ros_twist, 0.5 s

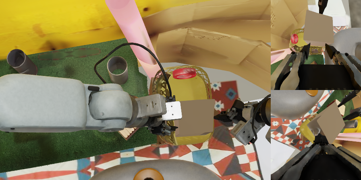R 273 -199 146, 10 53 -84, 62 63 47, 0. L 283 -84 148, -1 -55 -84, -100 1 1, 51. Camera 165 37 1111, 21 -2 -98, -10 -100 0

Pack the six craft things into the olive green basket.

right_twist: {linear: {x: -0.003, y: -0.008, z: -0.035}, angular: {x: 0.00, y: 0.00, z: 0.00}}
right_gripper: {position: 0.000}
left_twist: {linear: {x: -0.004, y: -0.014, z: -0.037}, angular: {x: 0.00, y: 0.00, z: 0.00}}
left_gripper: {position: 0.050}
